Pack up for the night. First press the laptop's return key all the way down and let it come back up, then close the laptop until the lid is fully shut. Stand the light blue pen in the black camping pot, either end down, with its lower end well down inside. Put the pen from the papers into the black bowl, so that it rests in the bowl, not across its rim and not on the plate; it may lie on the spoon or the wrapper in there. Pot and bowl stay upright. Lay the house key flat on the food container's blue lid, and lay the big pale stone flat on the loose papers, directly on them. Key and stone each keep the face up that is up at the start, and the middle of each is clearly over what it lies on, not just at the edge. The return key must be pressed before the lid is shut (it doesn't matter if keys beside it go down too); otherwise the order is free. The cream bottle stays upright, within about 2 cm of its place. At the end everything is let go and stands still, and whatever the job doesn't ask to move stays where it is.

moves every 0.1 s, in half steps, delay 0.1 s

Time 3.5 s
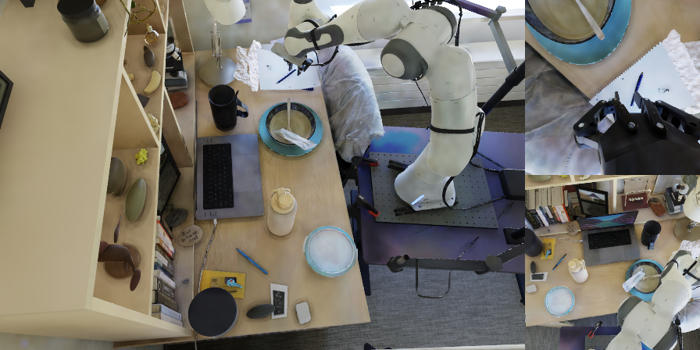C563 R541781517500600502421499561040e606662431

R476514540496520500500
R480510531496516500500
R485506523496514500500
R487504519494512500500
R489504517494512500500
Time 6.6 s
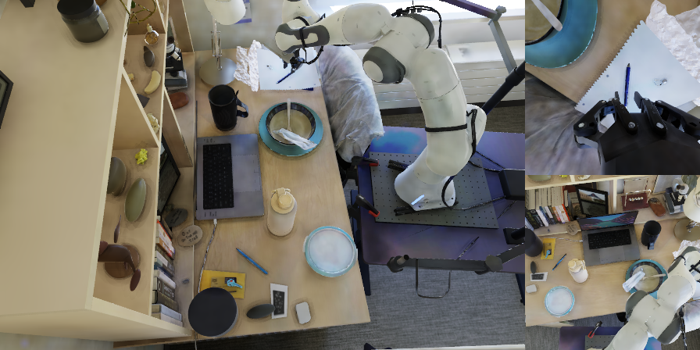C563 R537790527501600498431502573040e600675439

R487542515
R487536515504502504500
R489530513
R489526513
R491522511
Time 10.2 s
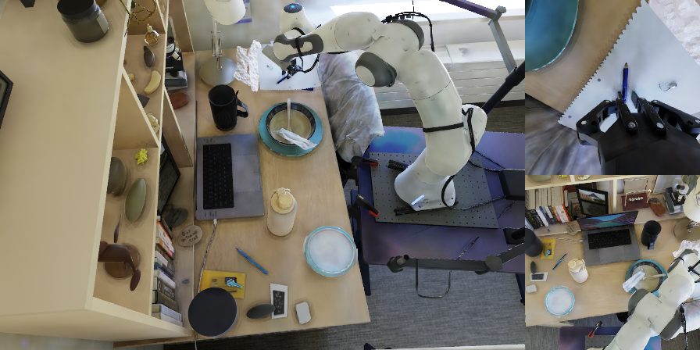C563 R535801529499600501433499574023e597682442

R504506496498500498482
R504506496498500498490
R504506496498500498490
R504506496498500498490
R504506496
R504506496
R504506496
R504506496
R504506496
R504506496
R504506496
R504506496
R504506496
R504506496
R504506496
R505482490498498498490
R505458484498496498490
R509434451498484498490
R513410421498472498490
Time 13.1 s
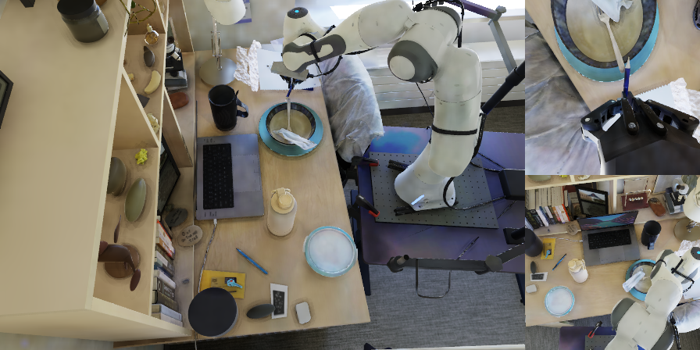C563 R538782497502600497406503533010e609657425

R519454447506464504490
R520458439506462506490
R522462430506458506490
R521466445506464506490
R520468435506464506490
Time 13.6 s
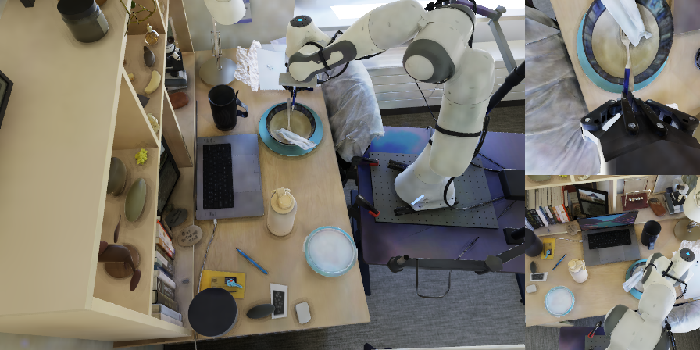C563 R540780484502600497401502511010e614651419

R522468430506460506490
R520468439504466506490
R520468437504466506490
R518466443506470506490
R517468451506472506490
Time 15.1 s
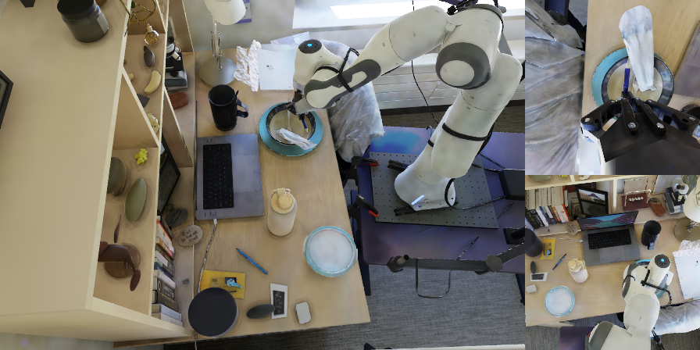C563 R545780457503600497403502476010e625644409

R500472500506494506490
R498472504506494506490
R499474508506496506490
R497474508504496506490
R497474510504496506490
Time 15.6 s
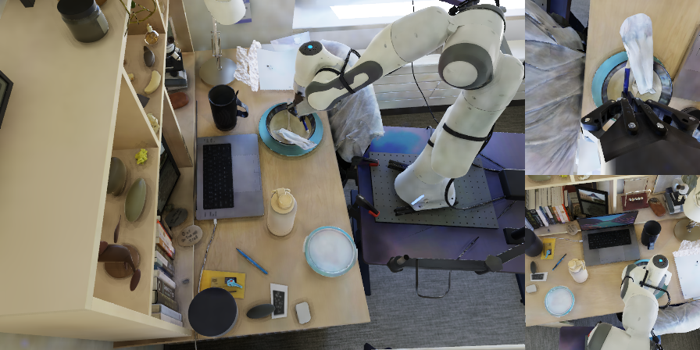C563 R546779455503600498403502474010e626643408

R497474510504496506490
R497474510504496506490
R497474510504496506490
R497474510504496506490
R499476508504498506490
R502482506
R504492504
R504498504
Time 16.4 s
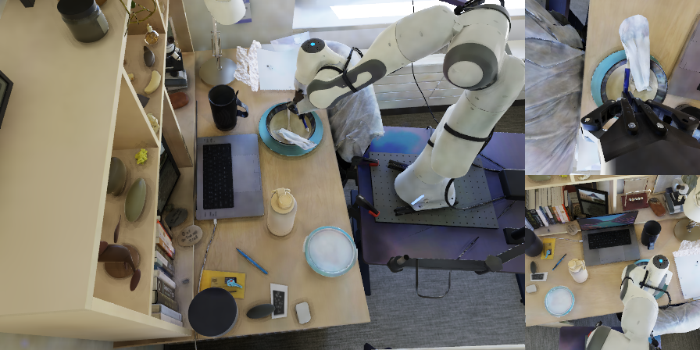C563 R545776456500600499404500473010e628643407

R502502506
R502502506
R500502506
R500502506
R500500506
R500500506
R500500506
R500500506
R500500506
R500502504
hold
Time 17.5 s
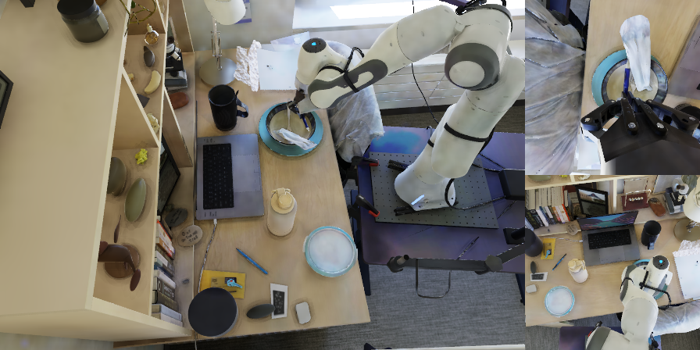C563 R545776456500600499404500473010e628642407

hold
hold
R498524506
R497546508
R497548508
R495556510
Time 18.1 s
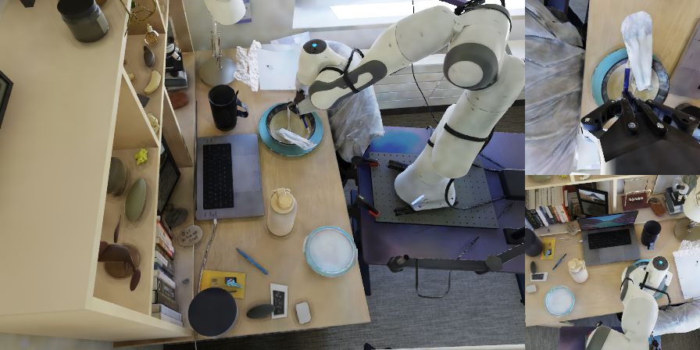C563 R546778457499600500404499473010e627643407

R493554510
R491552511
R491544511
R491538509
R490532507
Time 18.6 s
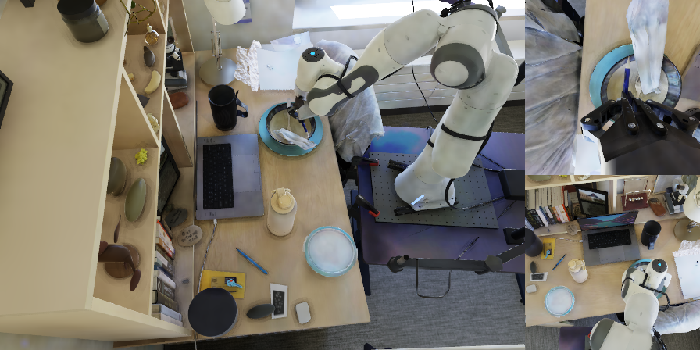C563 R546786458500600501404500473010e622645410

R488530505
R488526505
R488526505
R488528505
R488524503
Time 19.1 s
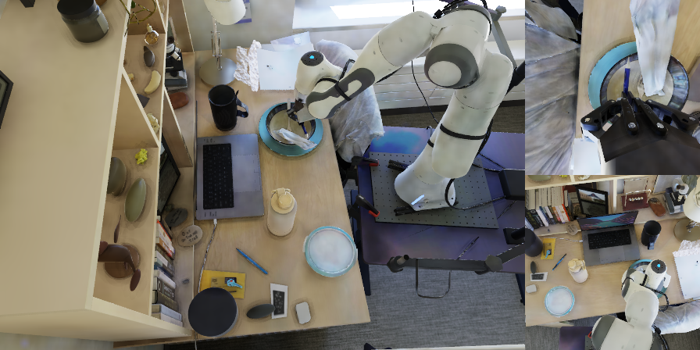C563 R546790458500600501404500472010e620646411

R490522503
R490520503
R492520503
R492520503
R492520503
R492520503
R492520503
R492518501
R494516500
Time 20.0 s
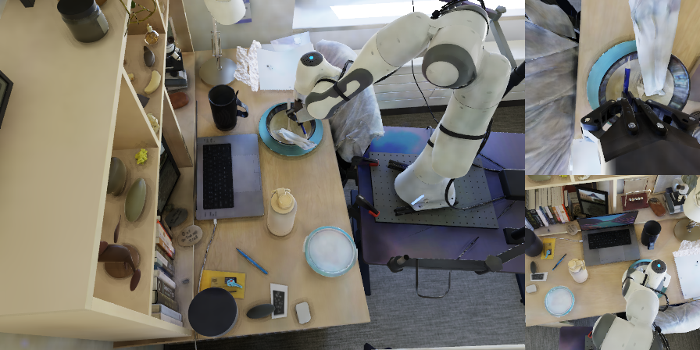C563 R545791459500600501404500473010e618647412

R496506498
hold
R500494496
R500492496
R500490496
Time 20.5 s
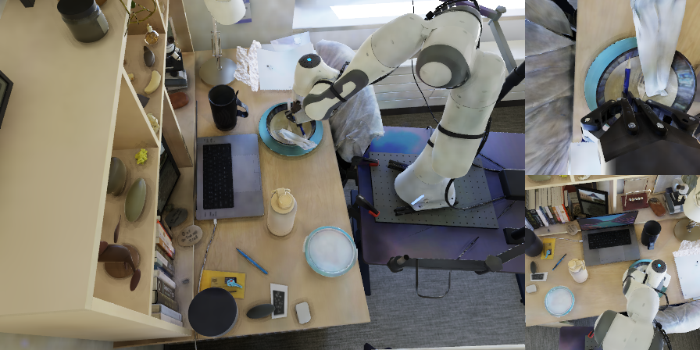C563 R545794459500600500404500473010e616648413

R500490496
R500490496
R500490496
R500490496
R500490496
R500490496500500500514
R500490496500500500513
R500490496500500500513
R500490496
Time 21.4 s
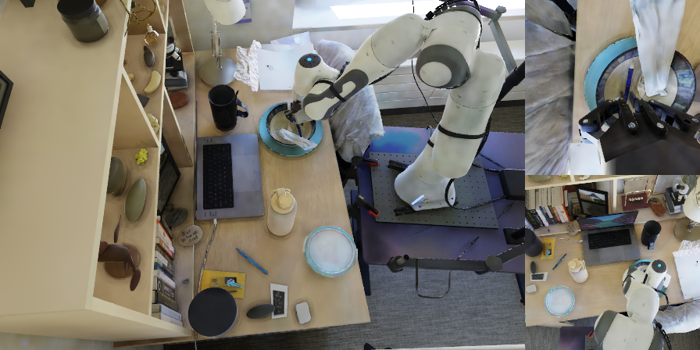C563 R545794459500600500404500473021e616648413

R496466494
R494442494
R463426484504486502500
R436420476508474505500
R420436469510462507500
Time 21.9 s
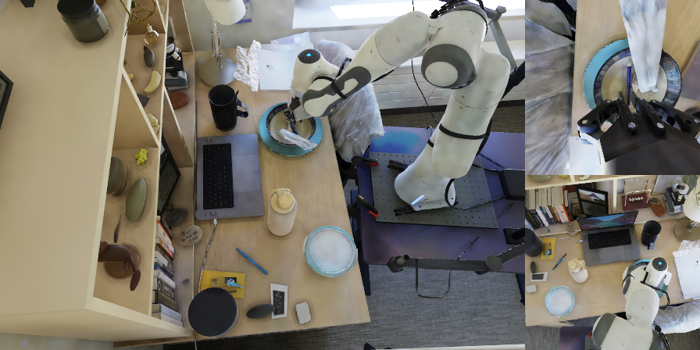C563 R541787459498600501405498470023e618647411

R414458467514456507500
R438480478512464503500
R437494484514462503489
R429500488516458507489
R417506487519454509491
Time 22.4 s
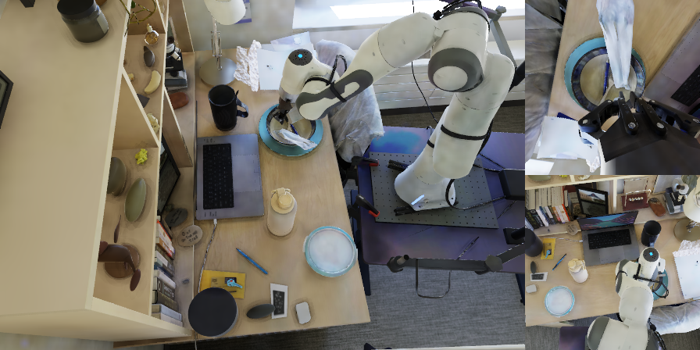C563 R527779452491599505414495448016e619646408

R411512484519450511500
R409516484519448511488
R409518486519448513488
R409520488521448513491
R409520486521448513500
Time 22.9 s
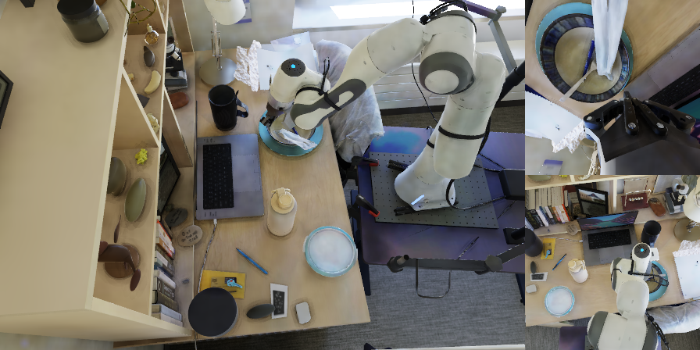C563 R512779448481598511435495424000e613649409

R409522484521448513500
R409524482519446513500
R407526482519446513500
R405526482519446513500
R401528482519448513500
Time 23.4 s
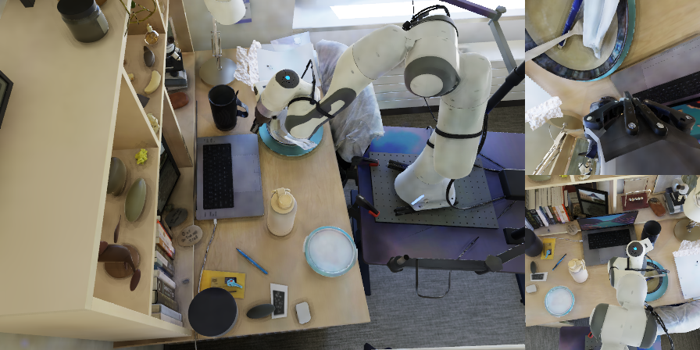C563 R497781444469594513463501407000e606654411

R397530481519448513500
R396530479517450513500
R403530480515456511500
R417526485511464509500
R427522489509472509500
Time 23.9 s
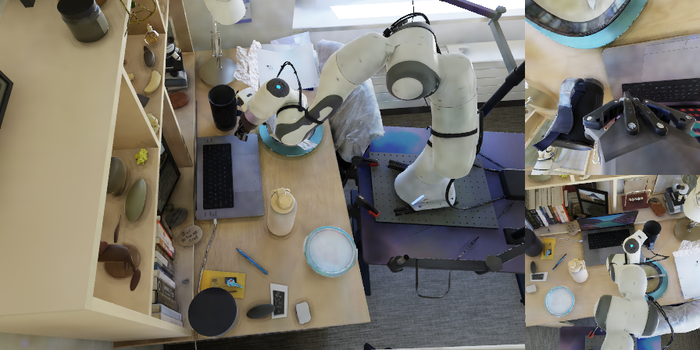C563 R481784440459591511491508401000e598661414

R437518490508478507500
R447518489506480508500
R455516489506484506500
R465514490504488506500
R469512492504490504500
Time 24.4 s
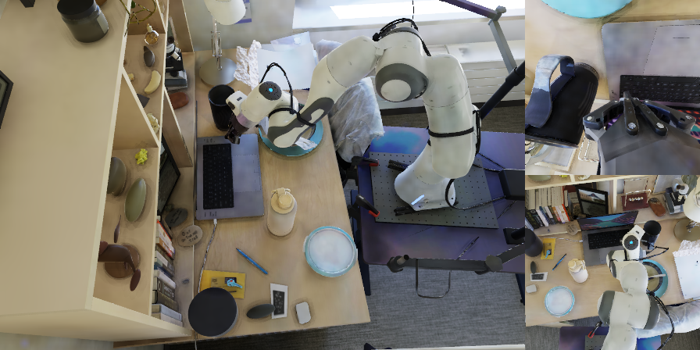C563 R472786439455589509502511401000e593666416

R471512492504490504500
R469512490504490504500
R471514490504490504500
R473514490504492504500
R479514491502492504500
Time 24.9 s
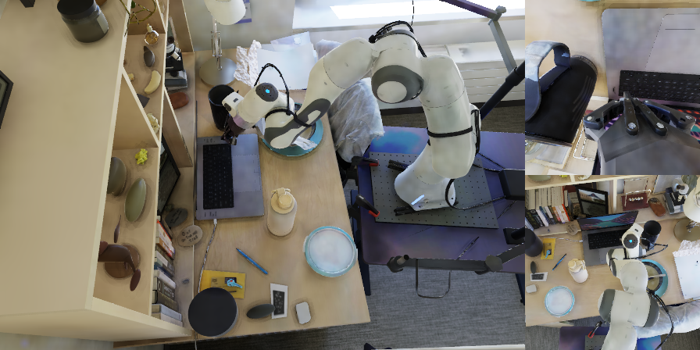C563 R469787438454588509505512401000e592668417

R484512493502494502500
R488510493502494502500
R490510495
R492510495
R492510497
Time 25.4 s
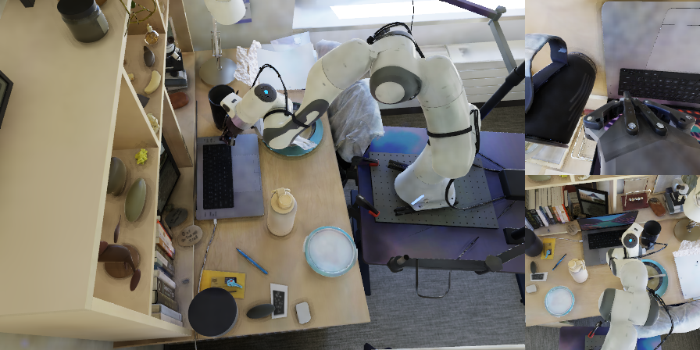C563 R467787437453588508507513401000e591670417

R492510495
R492510495
R492510495
R494510494
R494510494
R494508496
R494506496
R494504496
R496504496
R496506496
R496506496
R496506496
R496506498
R496506498
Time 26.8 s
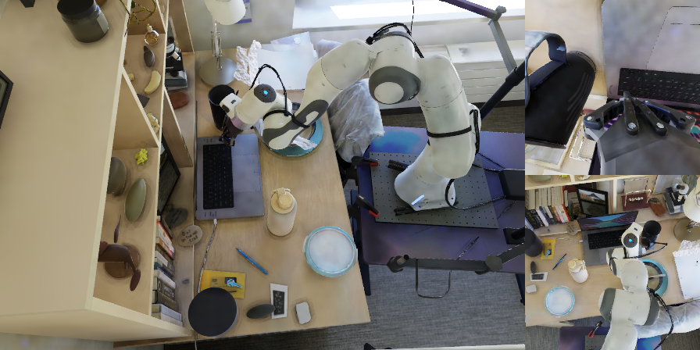C563 R467787437453588508508513401000e590670418

R496504498
R496504498
R496502496
R496502496
R496504496
R496504498
R498504498
R496502498
R496502498
R496502498
R488524499500502502500
R480542499
R476548500
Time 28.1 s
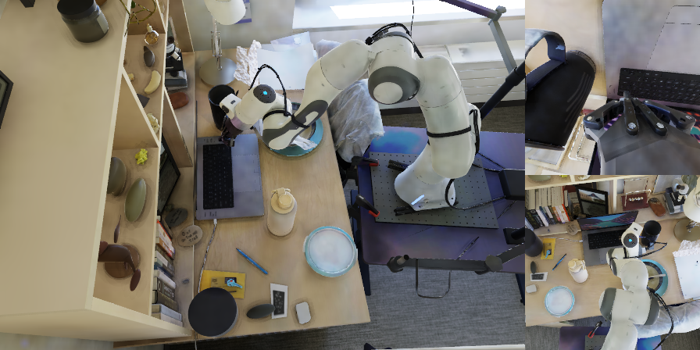C563 R466789437453588508508513401000e590671418

R474552500
R476546502
R478538501
R480530503
R484520503504504502500
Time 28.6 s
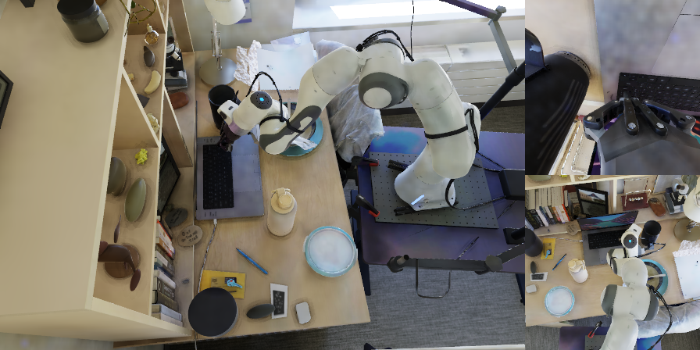C563 R464797437453588507509512401000e586677419

R488518503504504502500
R492516503504504502500
R494518500
R494520502502506502500
R494516502502506502500
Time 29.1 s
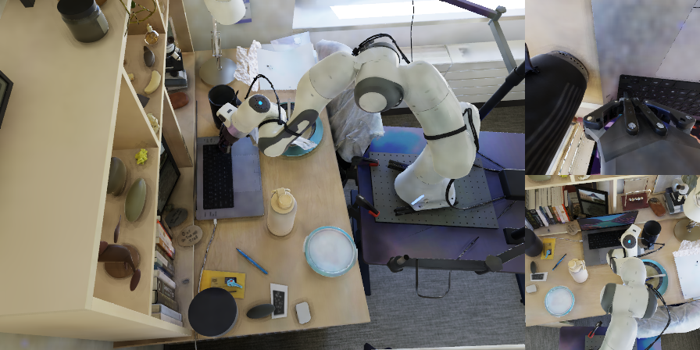C563 R463800437453588507509513401000e584680418

R496510502
R498510502
R498510500
R500510500
R500510500
R500510500
R500510500
R500510500
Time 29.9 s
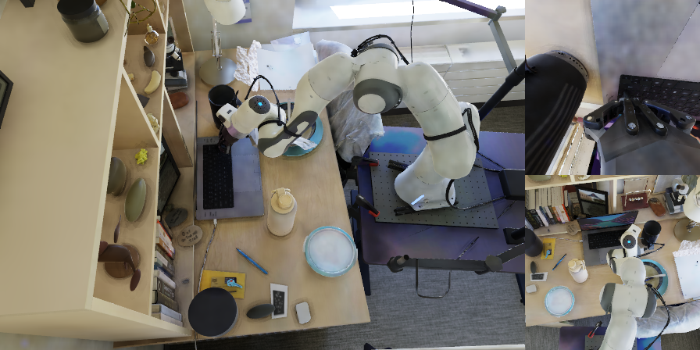C563 R462801437452588508508514401000e583681418

R500510500
R500510500
R502510500
R502510500
R502510500
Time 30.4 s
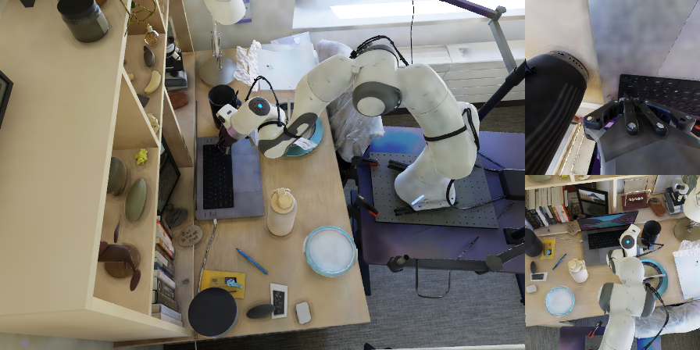C563 R462801437452587510506514401000e583681417

R502510500
R506480500
R510450499
R510406497496500500500
R510362495492500503500
R513332491490498503500
R521320489488498501500
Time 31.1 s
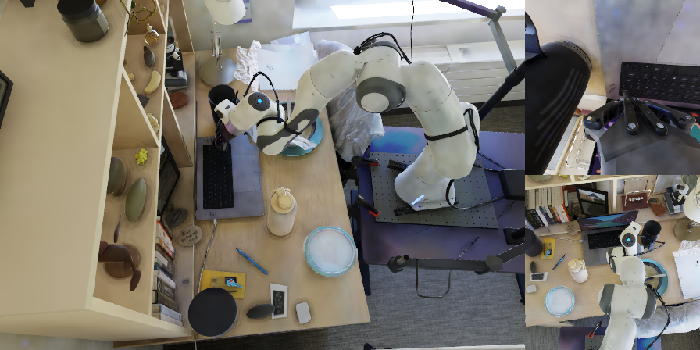C563 R459791437449586509505513401000e586677417

R529322484488496501500
R531328478488494501500
R530336474488492501500
R530340474488490501500
R518344475488490501500
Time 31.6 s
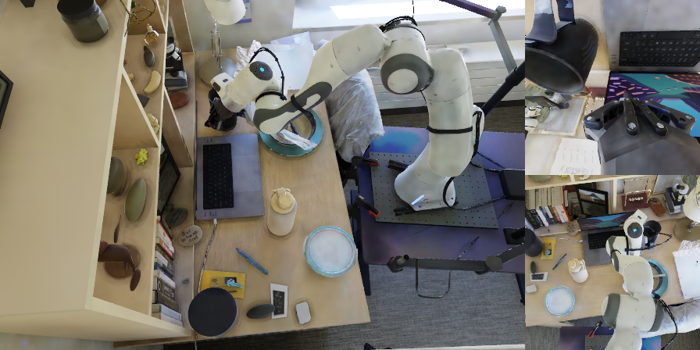C563 R456760437444583503503505400000e597664420

R506348476490490503500
R476384475494492500500
R450420475496492498500
R430450474496492498500
R428500478496492498500
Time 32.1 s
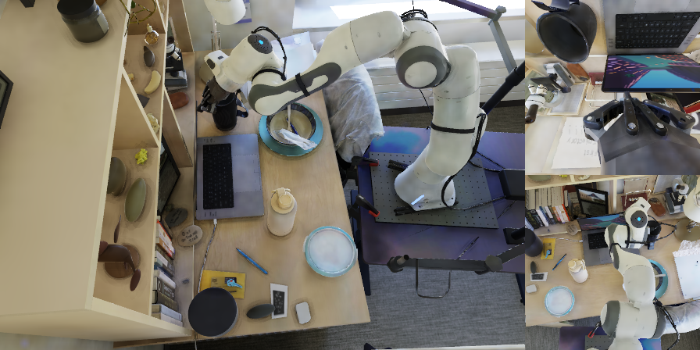C563 R452738435442582499504501400000e602660419

R431540486496494498500
R447550493
R492548501500496496500
R532534504
R553516507504496498500
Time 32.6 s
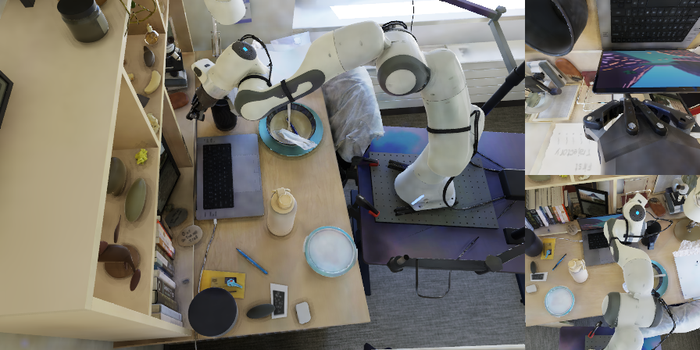C563 R444746432443582496505498400000e594667420

R582516505503496492500
R609524505503496486500
R622526502503494482500
R630532500503494480500
R634540499503494478500
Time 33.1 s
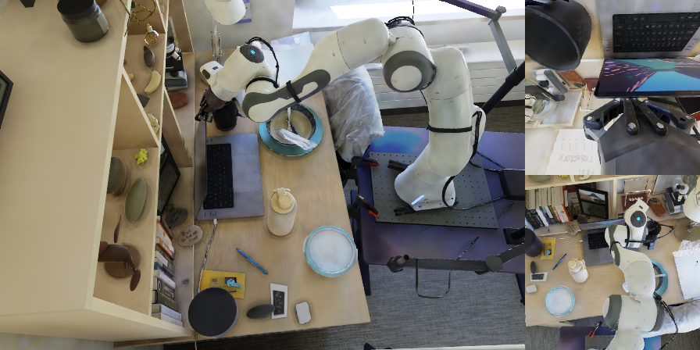C563 R452750434445584497504499400000e598664421

R632544500503494478500
R628554498502494476500
R626562498500494474500
R620566496500492474500
R614572495500492470500
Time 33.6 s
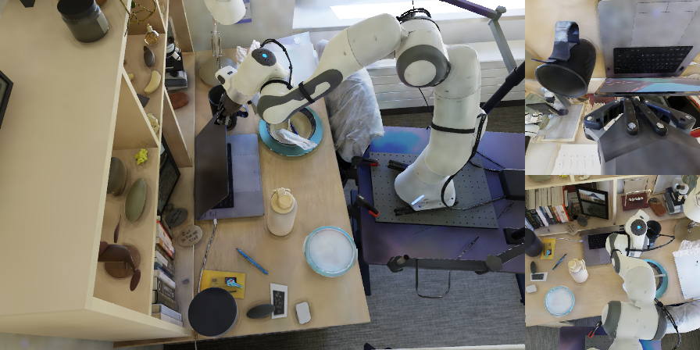C563 R467759435454589498504500400000e604659420

R608572495502492468500
R600564496502492468500
R588566494504492468500
R580570495504492468500
R570570494504494470500
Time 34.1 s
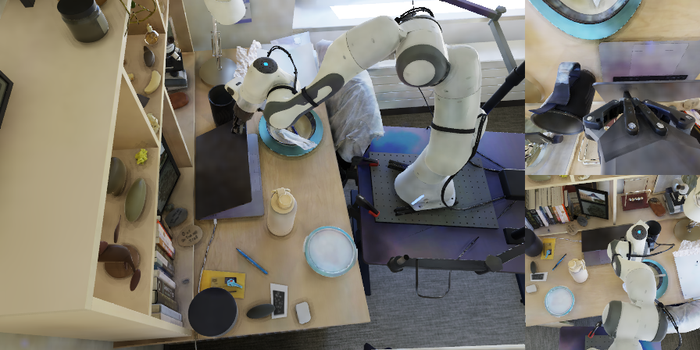C563 R482774436470595498504499400000e603659420

R560576494502496470500
R550578495502496472500
R540574495502496474500
R526548496501498482500
R516538497501498486500
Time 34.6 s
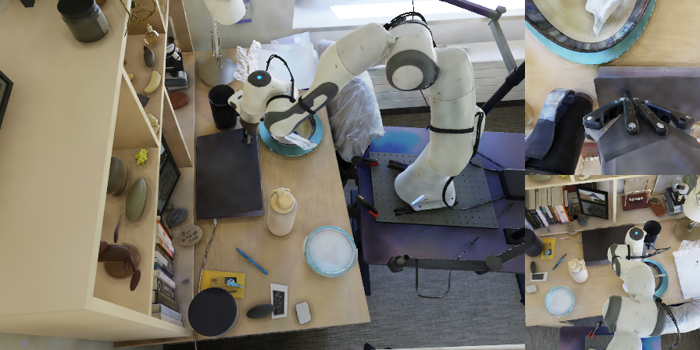C563 R491790436486599499506500400000e599663421

R512528497501498488500
R510524497501498490500
R510522495501498490500
R508514495499498492500
R508510495500498494500
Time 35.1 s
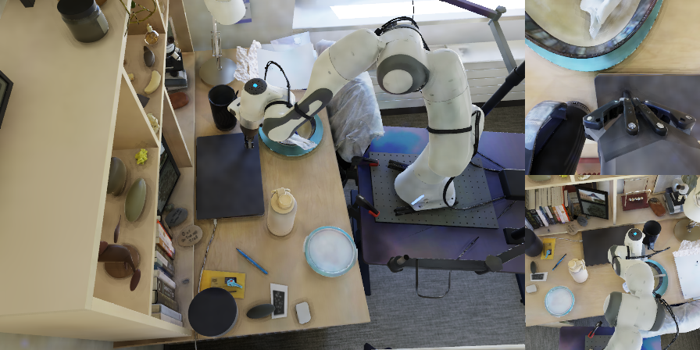C563 R492798436491600500506500400000e595667422

R506506498500498494500
R506506498
R506506496
R506510496
R506512496
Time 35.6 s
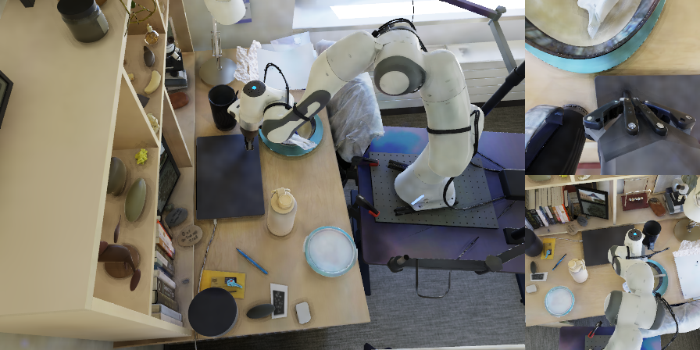C563 R492800436492600500506500400000e594668422

R508512495
R508512495
R508512495
R508512495
R508512495
R508512495
R508512495
R508512495
R508512495
R508512495
R508512495
R508512495
R508512495
R505486486500498496514
R503462478
R495450452
R491438428500498496492
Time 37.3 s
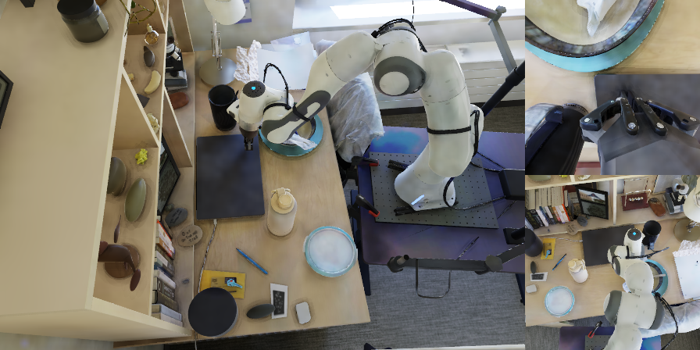C563 R491800435491600500506500400013e594668421

R488428413500498496490
R498436430498498496492
R500438430
R499442428
R497440416
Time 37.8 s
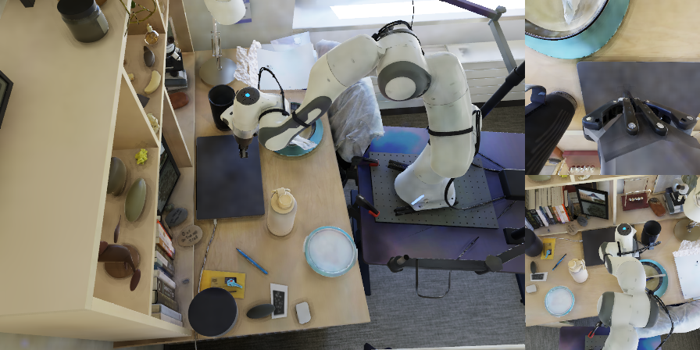C563 R487793423491600501506501400004e593666416

R499446424
R499444420498496496496
R499442418498496496514
R496440412
R499446426
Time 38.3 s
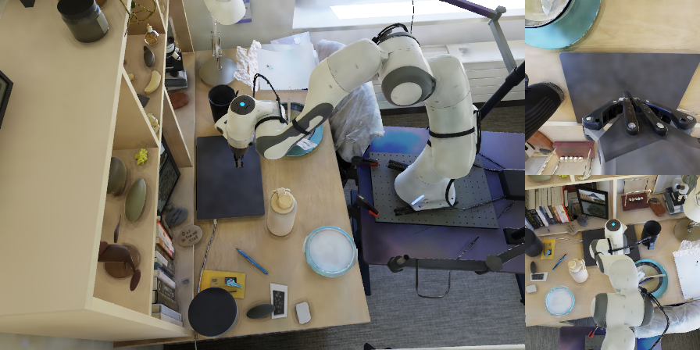C563 R483787410491600501507501400008e593664411

R499444424
R497444420
R494440412496498496500
R499446426
R499446424498498496512
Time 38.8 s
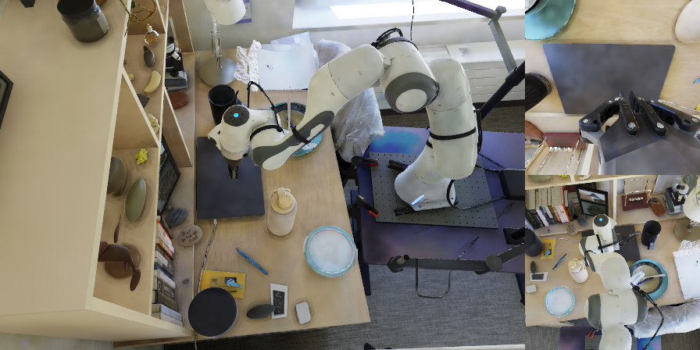C563 R479781396490600500508501400018e592664406

R499444422498498496512
R496442412498498496510
R499448426
R499448424498498496513
R497450422498498496513
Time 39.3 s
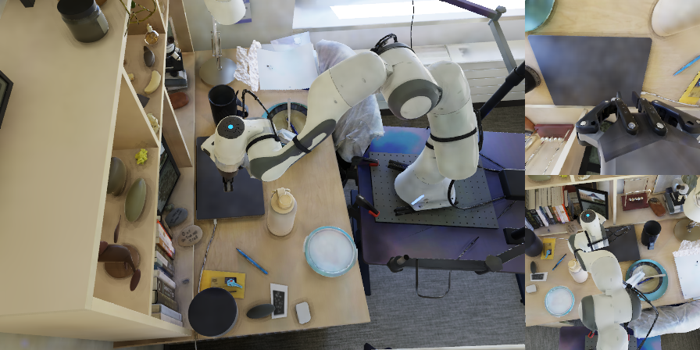C563 R476774382489599500508501400031e592664400

R494448412498498496510
R497456424
R497460420498496496515
R497464418498496496515
R496464410498496496513
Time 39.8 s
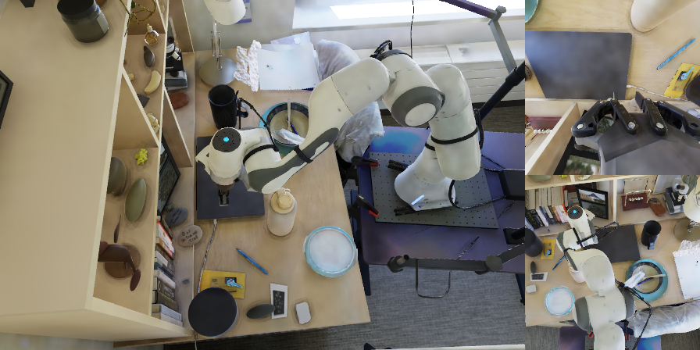C563 R473768368488599500508501400050e591664395

R497468424
R501474420
R505478418
R508480407
R509482423
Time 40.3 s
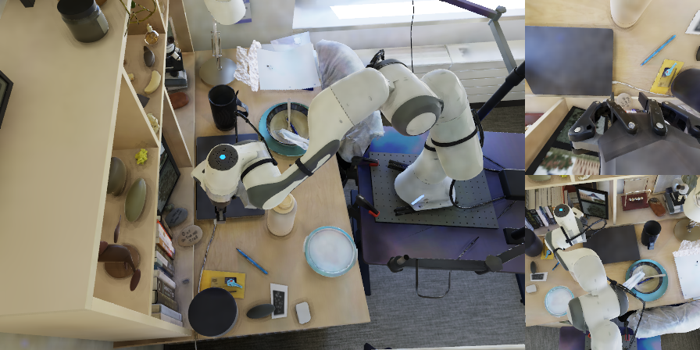C563 R472765353488599500509501400058e589666390

R515494423498496496500
R519506425
R525516418
R522512430
R523518428
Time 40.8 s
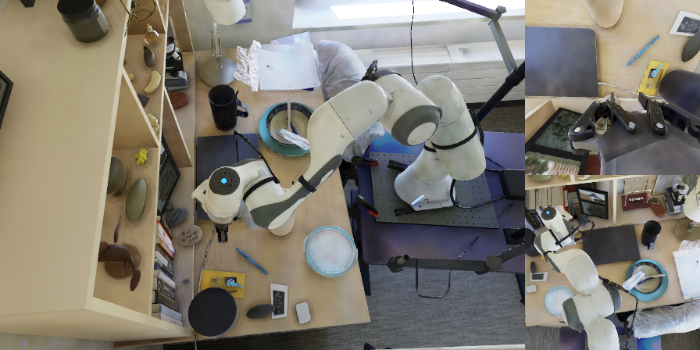C563 R474768339489599500509501400058e587669384

R523524428498496500500
R525532424
R522526436
R526532438
R528534440
